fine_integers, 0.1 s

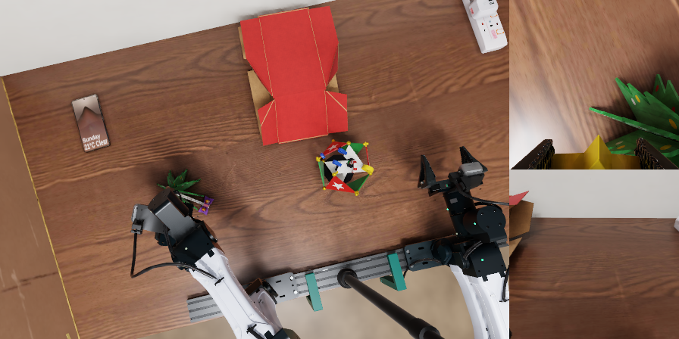R 245 -257 181, 99 -5 -14, -4 -100 7, 93. L 254 439 142, 27 48 -83, 91 -41 7, 42. Camera 209 220 1043, 12 -3 -99, -23 -97 0
24466,-25699,18083,23115,300,20099,9320,25439,43911,14233,-23139,-15358,-7541,4219

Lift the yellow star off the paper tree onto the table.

24467,-25699,18108,23107,300,20106,9320,24052,43835,11951,-23270,-17849,-5628,3748
